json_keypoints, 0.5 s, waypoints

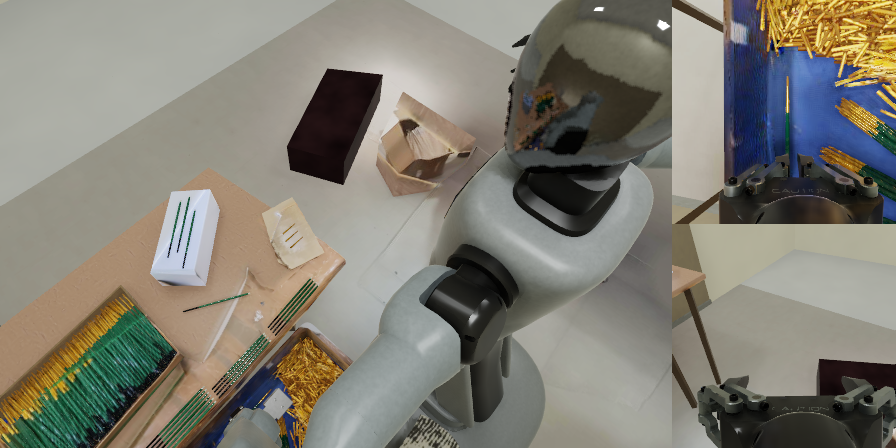R 304 -559 412, 71 40 -57, 50 -87 1, 101. L 218 506 32, 30 1 -95, -95 -5 -30, 11. Camera -23 452 1163, 36 -37 -86, -72 -69 0
{"right": {"points": [218.5, -607.7, 481.2, 273.7, -506.7, 411.8, 334.1, -611.6, 412.7]}, "left": {"points": [182.4, 504.5, 146.6, 203.8, 505.4, 27.6, 233.0, 507.1, 36.8]}}

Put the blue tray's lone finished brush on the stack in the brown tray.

{"left": {"points": [193.5, 505.2, 127.0, 215.5, 506.1, 8.0, 244.2, 507.7, 17.2]}}
